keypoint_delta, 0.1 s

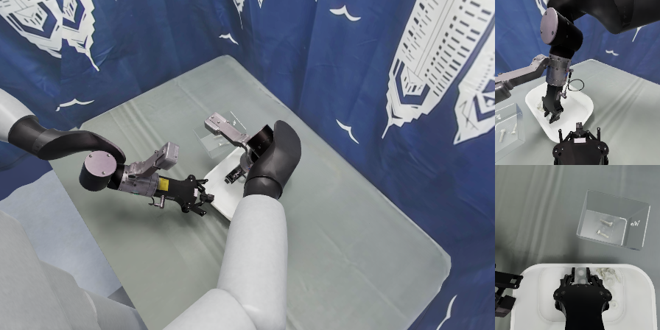R -36 736 427, -32 90 30, 68 0 74, 28. L -93 678 323, 85 53 2, 2 0 -100, 0. Camera 754, 0 85 53, 100 0 0

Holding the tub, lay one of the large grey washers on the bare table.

R500501500506500505496500495 L500500500
